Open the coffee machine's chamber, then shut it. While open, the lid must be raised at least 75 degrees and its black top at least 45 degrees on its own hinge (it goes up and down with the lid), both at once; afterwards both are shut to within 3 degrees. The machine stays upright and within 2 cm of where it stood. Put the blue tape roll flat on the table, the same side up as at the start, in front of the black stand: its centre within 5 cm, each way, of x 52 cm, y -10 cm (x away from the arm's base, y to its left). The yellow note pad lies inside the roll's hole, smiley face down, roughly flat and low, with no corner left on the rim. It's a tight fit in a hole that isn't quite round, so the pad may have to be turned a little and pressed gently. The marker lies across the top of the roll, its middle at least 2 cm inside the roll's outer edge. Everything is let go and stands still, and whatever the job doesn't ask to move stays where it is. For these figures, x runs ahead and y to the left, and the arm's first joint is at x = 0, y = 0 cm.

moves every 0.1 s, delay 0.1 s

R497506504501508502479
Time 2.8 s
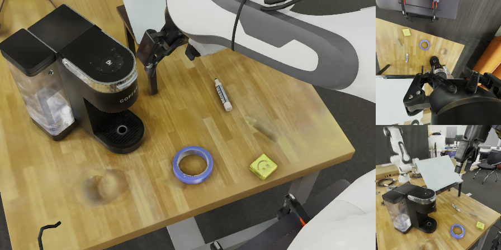C558 R496681395473596498422477442088e588615302

R493511509501516503479
R490517513502524505482
R489520514502527506491
R489520514501528507500
R490520514501529509500
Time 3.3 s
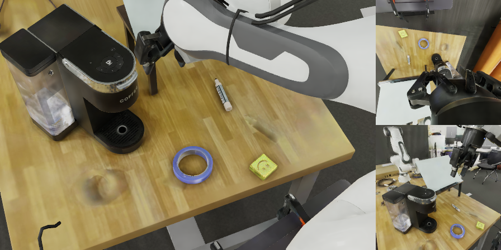C558 R492686399469595507412474461066e587615301

R490519515501529510500
R491519515501529510500
R491519515500529510500
R491518515500529511500
R491518515500528512500
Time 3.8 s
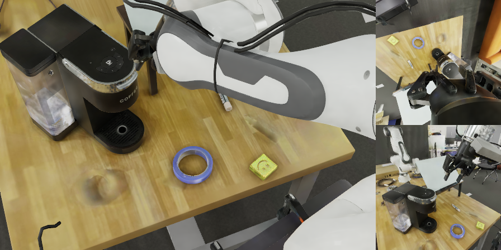C558 R488693405463591520407464493066e583615299

R491519516499528512500
R491521516499528513500
R490522517499528513500
R488527519498527514500
R486532520498527515500
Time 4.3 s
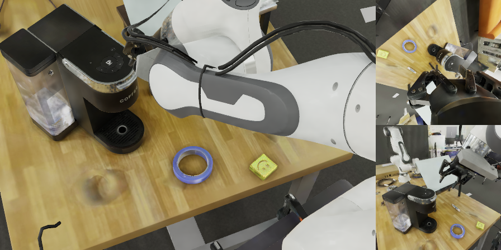C558 R484699409458585531415451520066e579614300

R484537522498525514500
R484539521497522513500
R484536518497519511500
R485531515497515510500
R486525512498512508500
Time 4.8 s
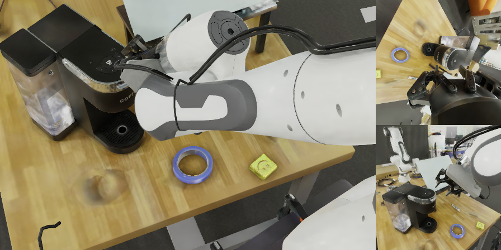C558 R479712416455579542433439542066e571611311

R487519510498510507500
R488514510499508507500
R489510510499507506500
R490508510500505505500
R492507510500504503500
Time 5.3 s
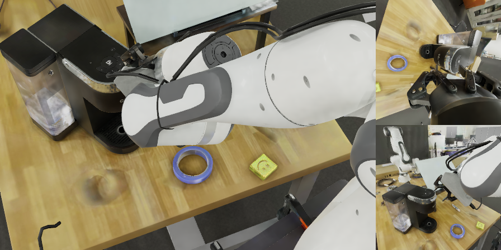C558 R476719418454576545443435550066e566610324

R493507510500504503500
R493507510500504503500
R494504508501503502500
R494502506
R495499505
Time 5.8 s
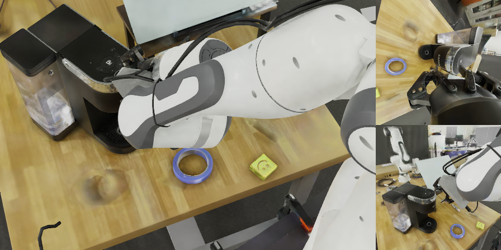C558 R475722420454575547447434553066e565610331

R495497505
R496496505
R496496505
R497497504
R498499503
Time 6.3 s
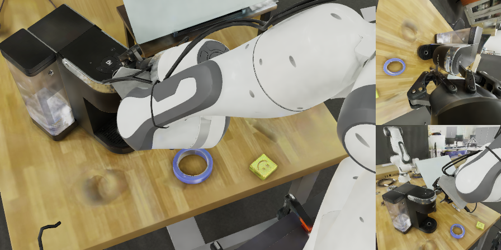C558 R474722420453575548447433553066e564610332

hold
hold
hold
hold
hold
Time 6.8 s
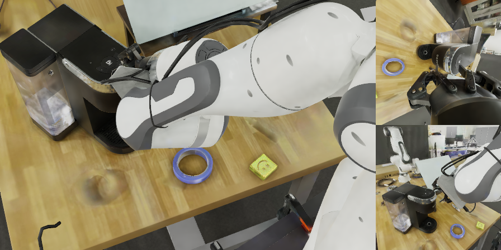C558 R474722421453574548448433553066e563610333

hold
R495503505
R489507511
R485510516
R483513518
R485512517
R487510515
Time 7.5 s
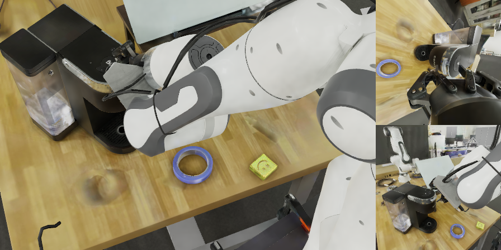C558 R470724425453574547447433552066e560611336

R489507512
R491504510
R493498507498501499500
R496493505497501497500
R496489505494499497500
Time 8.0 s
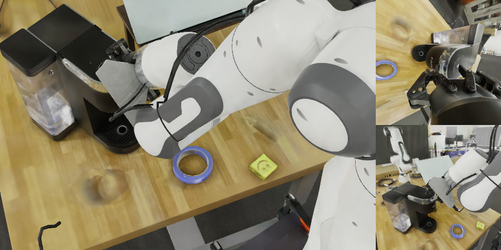C558 R467726428453574548448433553066e555612338

R497488504495500496500
R497482504495500495500
R496474505495500493500
R496467506493501492500
R494458508492502491500
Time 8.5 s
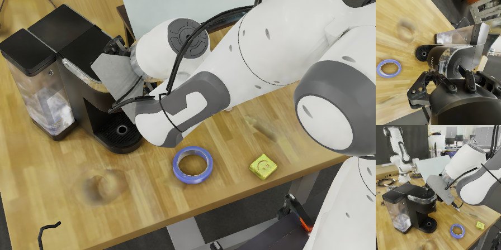C558 R466725428459582541442442558066e558612338

R491453510491501491500
R487452513490500490500
R484453516489500490500
R480458519488500489500
R478465518487499488500
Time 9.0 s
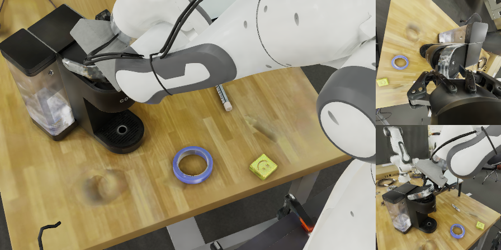C558 R465712431470590532438456565066e561611336

R476475516486498487500
R472482514485497487500
R471488513485497488500
R473491511486497490500
R476494508488497492500
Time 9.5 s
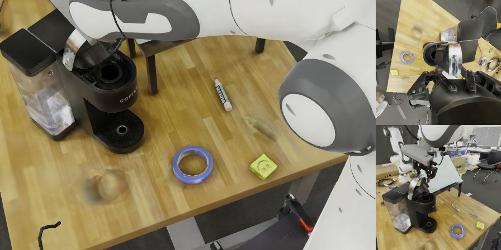C558 R459702439484597521434474570066e552613341

R482496504490497494500
R485497502490497496500
R488497500490497496500
R489497499490497497500
R489496499490496497500
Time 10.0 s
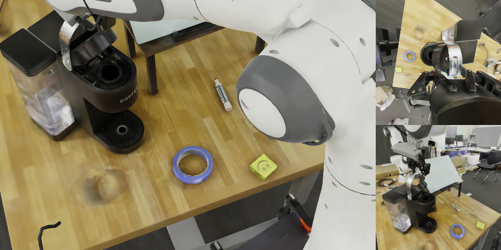C558 R454700443492599514432484572066e542618347

R489496499491496498500
R490496498491497498500
R491497496492497499500
R493498494493497500500
R495498492493497501500
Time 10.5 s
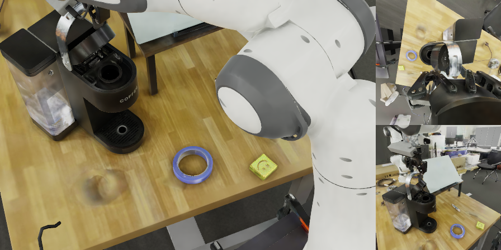C558 R452699445497599511432490573066e537621350

R496498490493497501500
R498498489493497502500
R498498489493496502500
R498499491495497502500
R498499493497498501500
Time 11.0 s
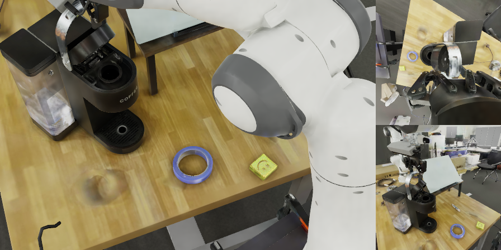C558 R452699444496600507431492572066e536622351

R498500495
R498500496
hold
hold
hold
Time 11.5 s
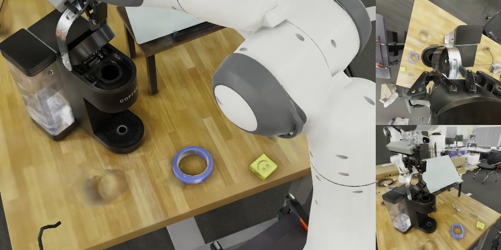C558 R451699443495600505430493571066e536622351

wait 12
R511503491504500505500
R521506481509500509500
R523507477510500510500
R533510466512500511500
R537513460514499513500
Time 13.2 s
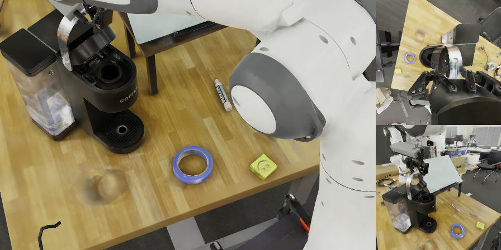C558 R454701441487598512431482570066e544618346

R533514463512499511500
R535520461513499512500
R533524462514499514500
R527521467512499512500
R526526467513499513500
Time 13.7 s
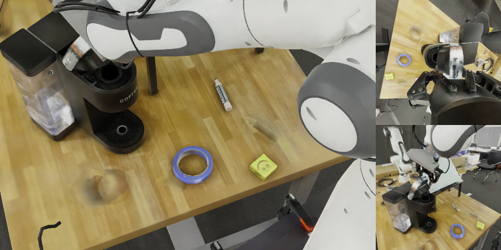C558 R462707434474593526435463567066e558612337

R524526470513499513500
R520523475512499512500
R517523477511499511500
R513518481510499510500
R509515484509499509500
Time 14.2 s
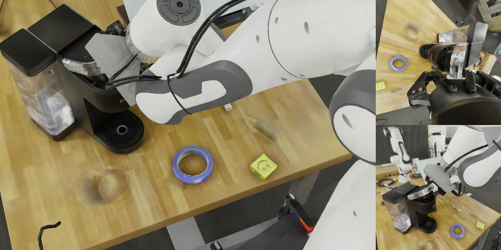C558 R469718427463585538441447561066e565610333

R507511487507499507500
R504509490506499506500
R501508492505499506500
R499509494505499505500
R498510494504498505500
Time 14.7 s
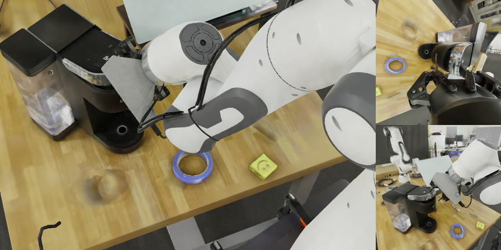C558 R473722424458579545446438557066e563610332

R498510494504498505500
R498509495504498505500
R498506496504498504500
R498503496503498502500
R498500497503498501500
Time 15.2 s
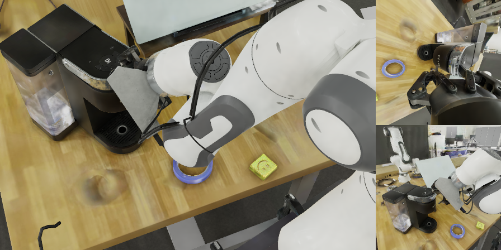C558 R473726423454576547449434555066e559611333

R498498498503498501500
R498497498503498501500
R498497498503498501500
R499499498
hold
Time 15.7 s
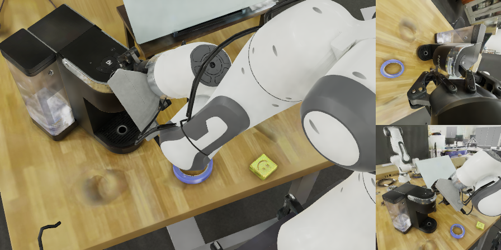C558 R473726422453574548448433553066e558611333

hold
hold
hold
hold
R510498491502496498500
R521497481505492495500
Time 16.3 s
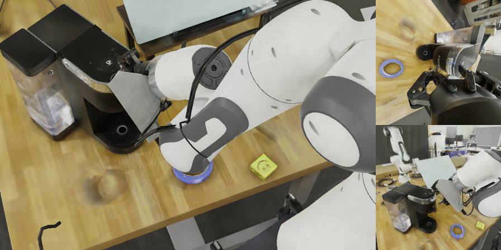C558 R473726422453574548448432552066e559611332

R530495473507489493500
R537496466507487490500
R540496461507485487500
R530495469505489490500
R525506476502490487476
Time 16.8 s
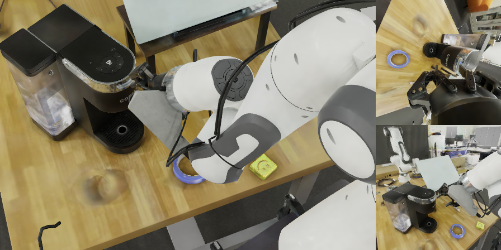C558 R482728414453575546435435539066e563610328

R520517481499490483476
R517528486496488479480
R515534490494487477489
R512537494493486477500
R509539497492485477500
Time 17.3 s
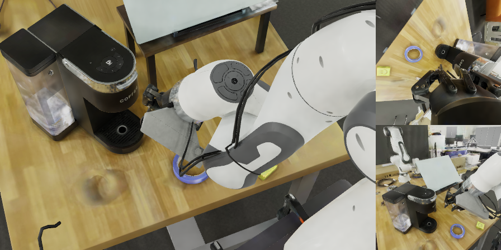C558 R489737406465586537417454530042e568610327

R507544499493484478500
R506547500493483479500
R507550501495482480500
R507552501496481481500
R505539503498486486500
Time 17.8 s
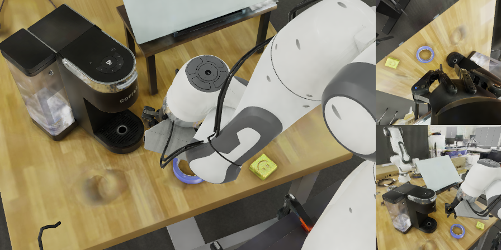C558 R493753404479595524404476512042e562611336

R506539504499486487500
R506540504500484488500
R504532505501486491500
R504536505502484491500
R504536506503484492500
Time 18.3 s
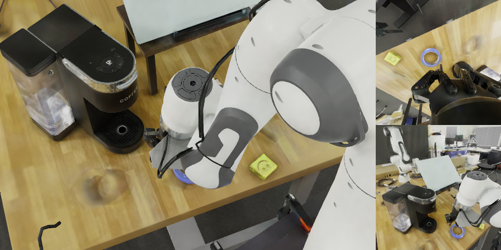C558 R495766402487597519401487498042e551614344

R504535505503483492500
R502526506502488494500
R501523507502490495500
R501519508502490496500
R501517507503490496500
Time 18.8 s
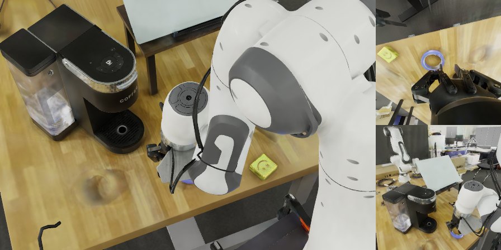C558 R496776401490598518402494482042e540620350

R502515507503491496500e478512503
R501513506502492496500
R501511506502493496500
R501510507502493497500
R501509507502493497500
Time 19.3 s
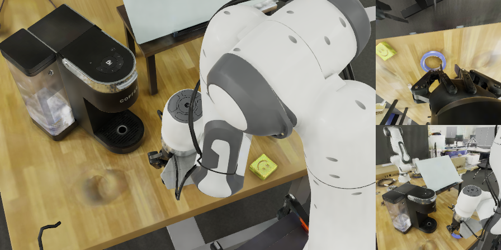C558 R497782401492598518403497474042e534623352

R501509506502494497500
R501506507502495497500
R500503507502496498500
R500500507502497499500
R500499507502497499500
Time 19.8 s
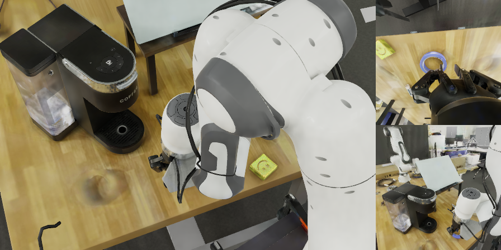C558 R497784401493598518404498471042e531625353

R501499507502497499500
R501499506502497498500
R500499505
R499499503
hold
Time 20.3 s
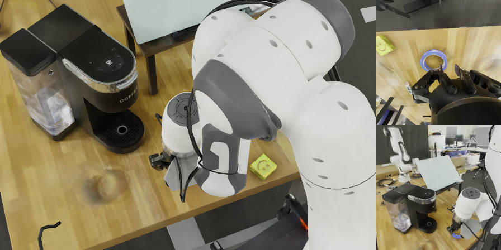C558 R498784402493598520405500468042e531625352

hold
hold
hold
hold
hold
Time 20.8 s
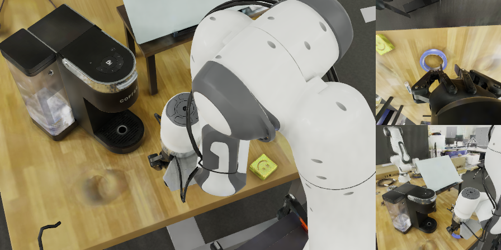C558 R497784403493598520405500468042e530626352

R502510501
R502518503
R502520503
R499522504
R497521504
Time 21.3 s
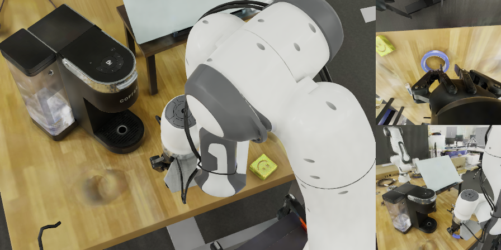C558 R499788403496598520405502468042e527628353

R496519504
R496514503
R495512503500501503500
R495510503500501503500
R495510503500501503500
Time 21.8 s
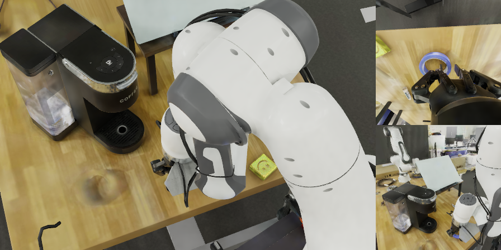C558 R499793404496598519405503468042e522633355

R495510503500500503500
R495511502500500503500
R495508501500501503500
R495506501500501503500
R495503500500501503500
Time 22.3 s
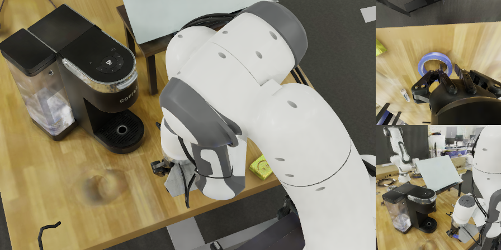C558 R499796405496598520405503468042e519636357

R495501500500501504500
R495500499500501504500
R496500499500501503500
R498501499
hold
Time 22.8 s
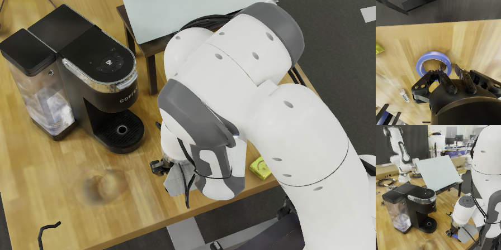C558 R498797405495598520405501469042e518637357

R500501498
R501500498
R501499498
R501499499
R501499499
